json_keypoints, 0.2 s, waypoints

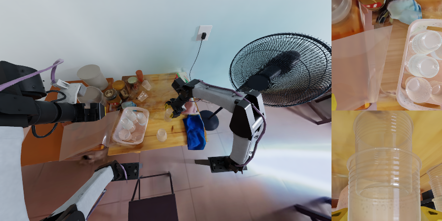R 313 18 90, -24 55 -80, -92 -39 1, 52. L 236 361 290, 46 0 -89, 0 -100 1, 92. Camera 46 73 638, 46 -6 -89, -6 -100 3
{"right": {"points": [341.5, -48.8, 185.4, 345.8, 31.6, 89.4, 279.7, 3.7, 89.9]}, "left": {"points": [180.1, 361.6, 396.6, 235.6, 305.2, 290.5, 235.4, 417.1, 289.9]}}

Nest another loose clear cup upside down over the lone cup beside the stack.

{"right": {"points": [344.2, -49.5, 174.1, 346.5, 30.1, 78.3, 284.6, 4.0, 78.6]}, "left": {"points": [179.8, 361.9, 396.2, 235.1, 305.1, 290.1, 234.7, 417.5, 289.2]}}
